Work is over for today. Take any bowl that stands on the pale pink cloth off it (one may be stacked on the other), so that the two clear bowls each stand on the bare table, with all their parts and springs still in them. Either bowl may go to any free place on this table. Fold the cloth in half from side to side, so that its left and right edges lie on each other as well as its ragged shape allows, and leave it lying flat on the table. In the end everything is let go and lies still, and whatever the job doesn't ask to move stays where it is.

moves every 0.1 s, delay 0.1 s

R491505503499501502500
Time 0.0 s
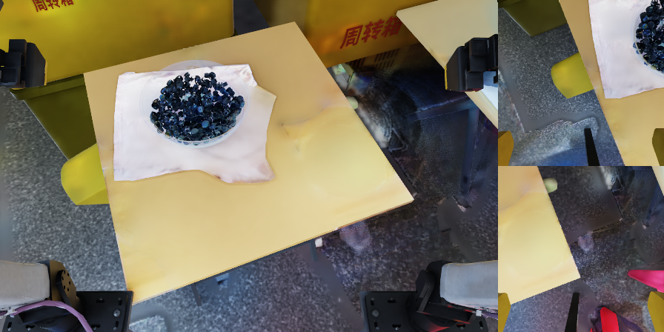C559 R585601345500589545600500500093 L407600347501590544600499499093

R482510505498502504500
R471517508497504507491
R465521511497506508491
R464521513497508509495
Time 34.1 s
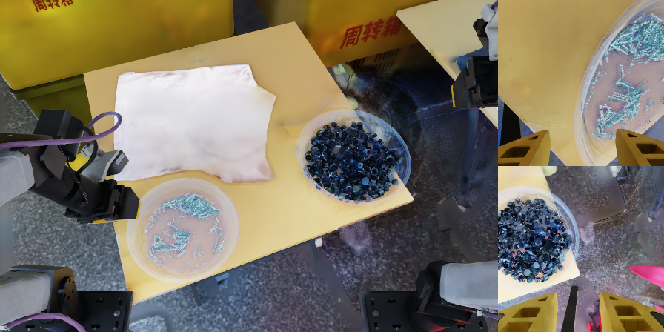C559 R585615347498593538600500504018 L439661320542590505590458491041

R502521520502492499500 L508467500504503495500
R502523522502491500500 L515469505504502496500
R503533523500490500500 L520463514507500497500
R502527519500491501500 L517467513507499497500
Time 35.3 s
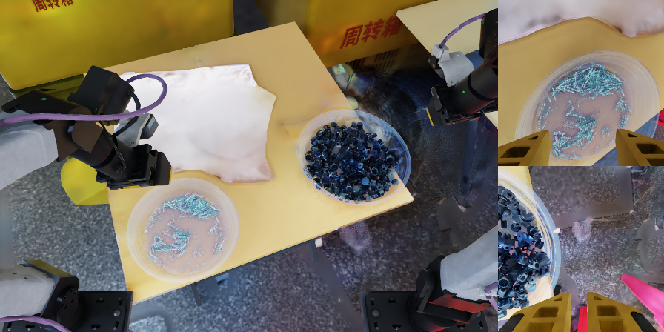C559 R589645362495596527597498524007 L455650332535593512594466490041

R500528515499492502500 L525490541510492504500
R500527516500492502500 L527490541510492505500
R500534517499492502500 L534492545510493505500
R500528513499493502500 L528492538510494504500
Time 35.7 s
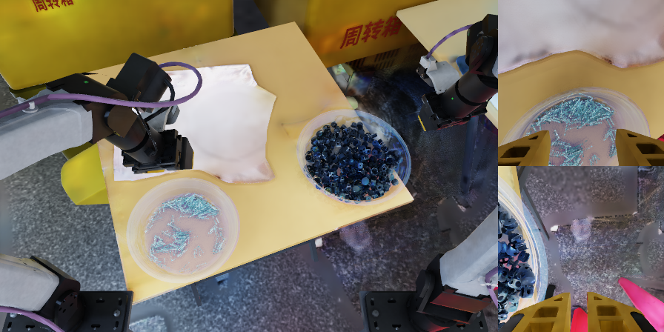C559 R590655367494597523595499530007 L463651341528595517596473493041

R498525508500495502500 L527492538510493503500
R498522506502496502500 L528493539509493504500
R497526504502497502500 L534495544509493505500
R497522503501497502500 L528495537508495504500
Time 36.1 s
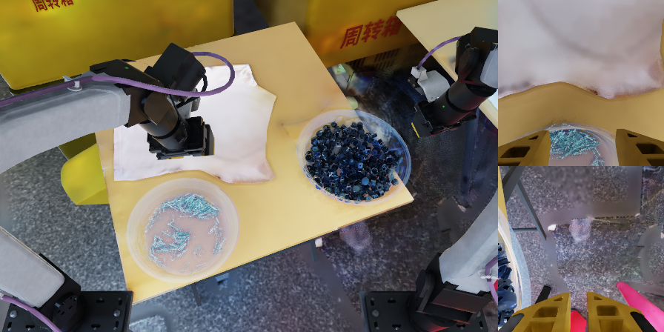C559 R591664369494597522594498533007 L472652349521595521598479497041

R492515501501497503500 L527496535508495504500
R488507501502498502500 L527497536508495504500
R483505499501498502500 L533500539508495505500
R484503498501498503500 L525500530506495504500
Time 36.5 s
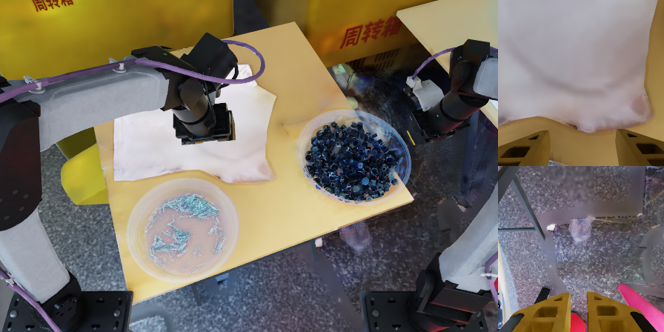C559 R590669368494597521594499534007 L481653359516595526599483499041

R484499499 L523502528506495505500
R487497499 L524502530505495506500
R485495498 L529504535505495507500
R485494498 L521505525504496506500
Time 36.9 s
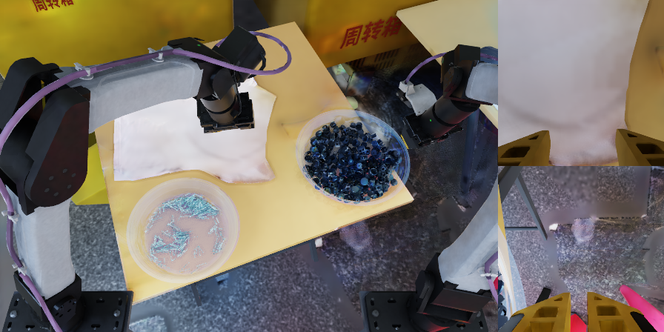C559 R587671368493597521594499535007 L490655368512595530599486502041

R485492497 L518507522503496507500
R485491496 L519507523503496508500
R484490496 L527508531504496508500
R486490497 L519507522502496507500
